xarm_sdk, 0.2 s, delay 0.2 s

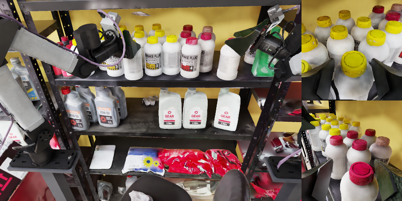R 357 -227 168, 50 81 31, 84 -54 5, 75. L 372 153 143, 85 -52 11, -53 -85 -1, 68. Camera -411 2 450, 80 9 -59, 8 -100 -4
right.set_servo_cartesian([356.9, -227.1, 167.7, 8.3, -71.7, -130.8])
right.set_gripper_position(734)
left.set_servo_cartesian([371.6, 152.8, 142.7, -4.4, -83.9, 152.7])
left.set_gripper_position(664)

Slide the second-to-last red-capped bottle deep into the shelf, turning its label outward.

right.set_servo_cartesian([364.6, -231.1, 153.2, -1.4, -73.6, -123.0])
right.set_gripper_position(738)
left.set_servo_cartesian([367.8, 153.5, 149.6, -1.6, -83.5, 148.7])
left.set_gripper_position(660)
